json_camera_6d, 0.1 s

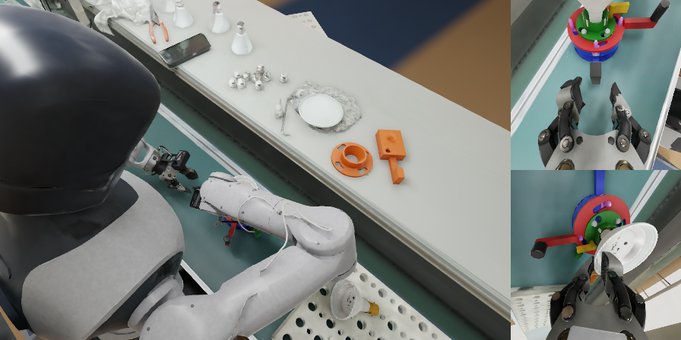R -65 116 991, 10 22 97, 26 -95 19, 12. L -234 53 1089, 78 50 37, -30 82 -49, 47. Camera 1065, 0 -52 -85
{"right": {"position": [-0.065, 0.116, 0.991], "rotation": [-0.961, -0.229, 0.156, 0.257, -0.947, 0.191], "gripper": 0.012}, "left": {"position": [-0.234, 0.053, 1.089], "rotation": [0.548, -0.276, -0.790, -0.296, 0.819, -0.492], "gripper": 0.047}}

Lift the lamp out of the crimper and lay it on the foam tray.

{"right": {"position": [-0.064, 0.113, 0.987], "rotation": [-0.961, -0.229, 0.155, 0.257, -0.948, 0.190], "gripper": 0.000}, "left": {"position": [-0.234, 0.053, 1.089], "rotation": [0.547, -0.277, -0.790, -0.296, 0.819, -0.492], "gripper": 0.048}}
